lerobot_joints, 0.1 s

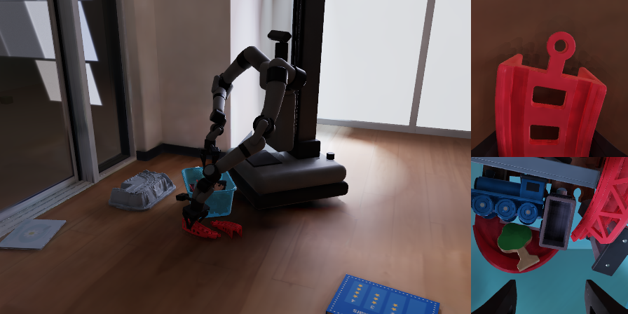R joints -37 46 -78 -116 1 54 -24, 371 -74 159, 15 18 -97, 99 -4 14, 41. L joints -24 22 -30 -50 -18 20 -46, 535 250 36, 15 -21 -97, -86 -50 -3, 45. Torso joints 32. Base. Camera 887 1773 908, -32 -88 -34, -94 34 0
{"right_j1.pos": -37.4, "right_j2.pos": 46.2, "right_j3.pos": -78.4, "right_j4.pos": -116.3, "right_j5.pos": 1.4, "right_j6.pos": 53.5, "right_j7.pos": -23.8, "right_grip.pos": 45, "left_j1.pos": -23.8, "left_j2.pos": 22.0, "left_j3.pos": -30.1, "left_j4.pos": -50.4, "left_j5.pos": -18.0, "left_j6.pos": 19.6, "left_j7.pos": -45.9, "left_grip.pos": 50, "t1.pos": 31.9, "forward.pos": 0.0, "left.pos": 0.0, "turn_left.pos": 0.0}

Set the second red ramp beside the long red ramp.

{"right_j1.pos": -36.0, "right_j2.pos": 44.6, "right_j3.pos": -78.4, "right_j4.pos": -113.6, "right_j5.pos": 0.5, "right_j6.pos": 52.7, "right_j7.pos": -23.6, "right_grip.pos": 47, "left_j1.pos": -23.8, "left_j2.pos": 21.9, "left_j3.pos": -30.1, "left_j4.pos": -50.4, "left_j5.pos": -18.0, "left_j6.pos": 19.6, "left_j7.pos": -45.9, "left_grip.pos": 69, "t1.pos": 31.9, "forward.pos": 0.0, "left.pos": 0.0, "turn_left.pos": 0.0}
